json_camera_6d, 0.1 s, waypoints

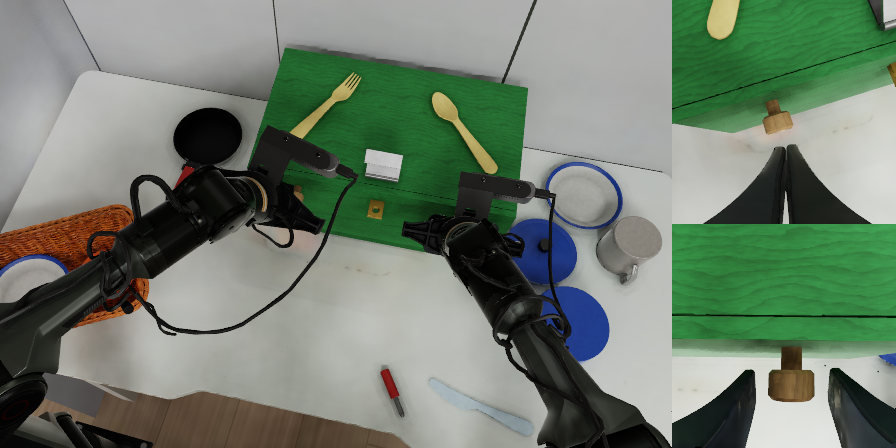R 180 13 889, 11 -10 99, 98 18 -9, 45. L -72 -38 837, 25 -7 96, 87 45 -20, 0. Camera 990, 0 -42 -91
{"right": {"position": [0.180, 0.013, 0.889], "rotation": [0.173, -0.978, -0.115, 0.979, 0.183, -0.088], "gripper": 0.045}, "left": {"position": [-0.072, -0.038, 0.837], "rotation": [0.416, -0.892, -0.176, 0.873, 0.446, -0.197], "gripper": 0.000}}

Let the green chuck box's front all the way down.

{"right": {"position": [0.181, 0.013, 0.889], "rotation": [0.173, -0.976, -0.129, 0.979, 0.185, -0.089], "gripper": 0.045}, "left": {"position": [-0.076, -0.033, 0.841], "rotation": [0.421, -0.891, -0.169, 0.868, 0.450, -0.212], "gripper": 0.000}}
